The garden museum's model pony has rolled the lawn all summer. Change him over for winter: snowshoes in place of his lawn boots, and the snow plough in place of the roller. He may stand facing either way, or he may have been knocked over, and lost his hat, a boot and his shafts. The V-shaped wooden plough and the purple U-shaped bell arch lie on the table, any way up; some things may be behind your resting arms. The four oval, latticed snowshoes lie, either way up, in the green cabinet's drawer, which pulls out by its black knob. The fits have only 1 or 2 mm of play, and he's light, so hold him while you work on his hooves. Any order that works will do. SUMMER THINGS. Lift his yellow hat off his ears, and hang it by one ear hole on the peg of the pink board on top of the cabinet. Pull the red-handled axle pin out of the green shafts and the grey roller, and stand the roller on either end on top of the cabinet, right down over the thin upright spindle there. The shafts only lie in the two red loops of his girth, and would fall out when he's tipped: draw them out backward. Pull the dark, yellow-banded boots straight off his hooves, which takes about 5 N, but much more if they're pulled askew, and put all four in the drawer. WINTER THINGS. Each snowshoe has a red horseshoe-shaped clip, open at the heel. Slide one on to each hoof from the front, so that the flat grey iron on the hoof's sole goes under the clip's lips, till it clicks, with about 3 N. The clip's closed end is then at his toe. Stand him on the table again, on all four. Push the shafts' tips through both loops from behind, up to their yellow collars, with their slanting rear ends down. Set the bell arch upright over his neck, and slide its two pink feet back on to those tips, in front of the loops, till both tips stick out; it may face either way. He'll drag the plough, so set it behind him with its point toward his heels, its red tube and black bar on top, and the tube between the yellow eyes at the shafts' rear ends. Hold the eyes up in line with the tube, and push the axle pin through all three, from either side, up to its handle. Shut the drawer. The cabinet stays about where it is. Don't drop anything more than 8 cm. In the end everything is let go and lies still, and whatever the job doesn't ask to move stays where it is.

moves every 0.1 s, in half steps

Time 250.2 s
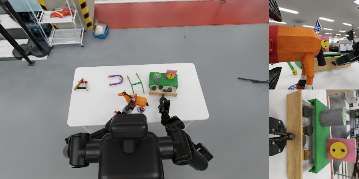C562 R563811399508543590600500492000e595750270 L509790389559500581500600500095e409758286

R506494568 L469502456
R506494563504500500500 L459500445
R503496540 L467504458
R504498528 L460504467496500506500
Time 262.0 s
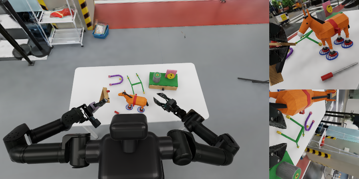C562 R541779388435529570568479571035e620721276 L450774375555552565445581481007e364695277

R483480487506478496500 L545484459505502478494
R481474487506476496500 L560482446504506476494
R492486494504486496500 L536494464501504486494
R491484491504486496500 L536490466503502484494
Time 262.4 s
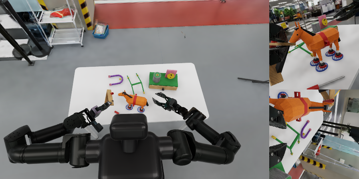C562 R537776386427528562557476578035e621719278 L458770368563542566456589486007e364695276

R485482485504478496500 L547482459505502478494
R481476485506474494500 L562482446504506474494
R490486495506486496500 L536492464501504484494
R488484493506486496500 L534490466501502484494
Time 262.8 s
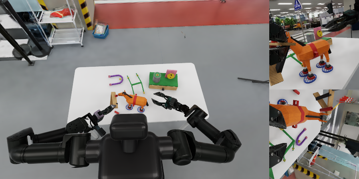C562 R534772383420528552545471585035e622718280 L467767361569530565468594490007e364699275

R483482485504480496500 L547480459503504478494
R481474485506476494500 L561480448504506474494
R490484493504484496500 L536490466501502484494
R490484493504484498500 L536490466501502484494
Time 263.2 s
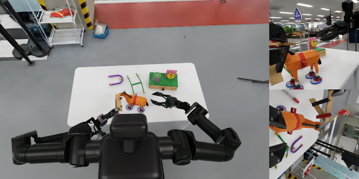C562 R531769380414529541532468589035e622718282 L475763354574519564481598493007e365704275

R485482487506480496500 L547480459505504478494
R481476487508476495500 L557478450504504474494
R488484493504486498500 L534490468501502484494
R485480491504482498500 L540486476501504480494
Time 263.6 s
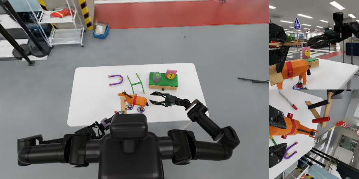C562 R527765377409530530518465592035e621720284 L484759347578506563495600497007e367712273

R477476481506472494500 L553476479506506472494
R481474491508478497500 L549482481506504476494e525564482
R483474491508478497500 L542488509504504476494e531570488
R477476481506472494500 L544484535506504472494
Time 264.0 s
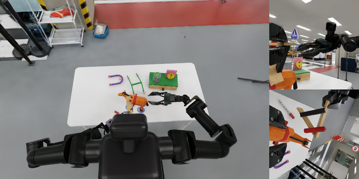C562 R524762373407532516503461592035e619722288 L493755345580491560511599500007e371723272

R481474489506478496500 L536482536507502476494
R486480493506484498500 L526484536505502482494
R489486491504486496500 L520490535503502486494
R488488493504486498500 L516490537505502488494
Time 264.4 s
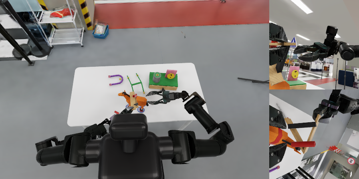C562 R520757370406534503488458590035e617724292 L500752353579477558526597503007e379735275

R490488495504488498500 L514490529505502490494
R494492498502492498500 L511492523502500492494
R496494498 L507494514502500494494
R496496498502496500500 L507496510502502494494
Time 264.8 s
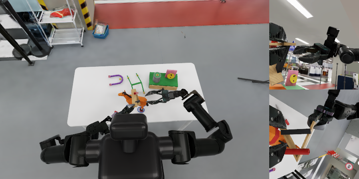C562 R519756370406535499483457589035e616725294 L502751357578472556531595504007e382739278

R496496496502494500500 L507496512502502494494
R496496498502494498500 L507494512500500494494
R496496498 L507494512500500494494
R496496498502496498500 L507494510
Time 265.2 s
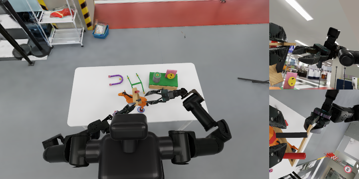C562 R518755369407535496480456587035e615726295 L503751360577469556534594505007e384741279

L503498508
hold
hold
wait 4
R484508501500498502500
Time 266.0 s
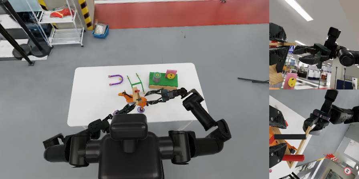C562 R518755369407536496479455587035e615727296 L503750361577469556535594505007e385742280

R470514504
R474510502
R480506503
R480506503
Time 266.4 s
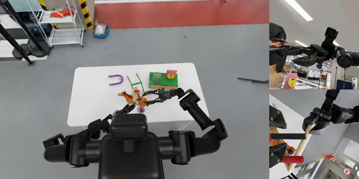C562 R513757369407535495478455587035e612730298 L503750361577469556535594505007e385742280

R480506499
R482504499
R484506501
R486504501
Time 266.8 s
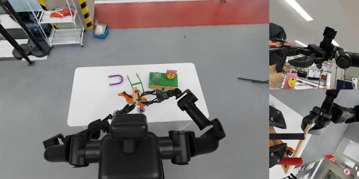C562 R510759369407535495478455587035e611732298 L503750361577469556535594505007e385742280

R488502501
R488504499
R490502499
R496500500
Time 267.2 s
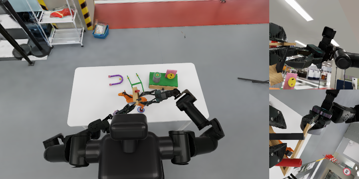C562 R508759369407535495478455587035e610733299 L503750361577469556535594505007e385742280

hold
R500498500500500502466
R500498500500500502466
R500500500498500500474
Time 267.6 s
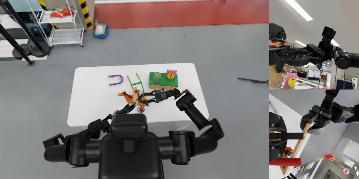C562 R508759369406535495479455587016e610733299 L503750361577469556535594505007e385742280

R500500500498500500485
R500500500500500500485
R500500500500500500485
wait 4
L500500500500500498514
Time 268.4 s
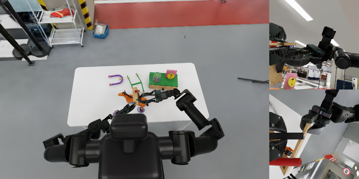C562 R508759369406535494478456587016e610733299 L503750361577469556535594505007e385742280

L500500500500500498512
L500500500500500500510
hold
hold
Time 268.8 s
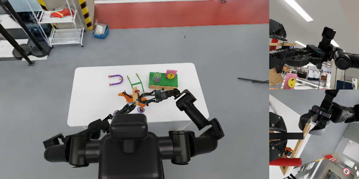C562 R508759369406535494478456587016e610733299 L503750361577468556535593505017e385742280

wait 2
L487504491
L477506483
L479510481
L483506485
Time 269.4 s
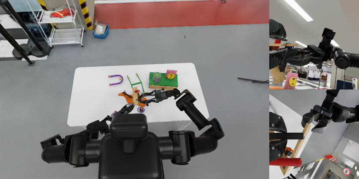C562 R508759369406535494478456587016e610733299 L500751358577468556535594505017e383740279

L485504487
L487504489
L489502489
L489502489
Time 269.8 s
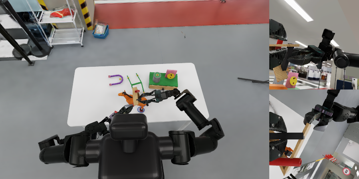C562 R508759369406535494478456587016e610733299 L497752356577468556535594505017e381737277

L489502489
L491502491
L496502496
hold
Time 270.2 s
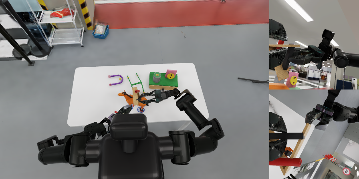C562 R508759369406535494478456587016e610732299 L496752355577468556535594505017e380736277

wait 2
R518504495504496492490
R537508492507490486490
R557510490511486479490
R567514490514484475490
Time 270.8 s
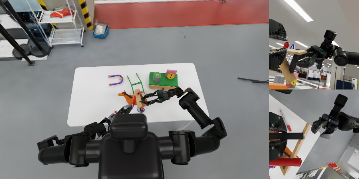C562 R516761367412546489466454582016e612729299 L496752355577468556535594505017e380736277

R547508493509490483490
R547508493509490483490
R561514486513484477490
R553508493511488481490
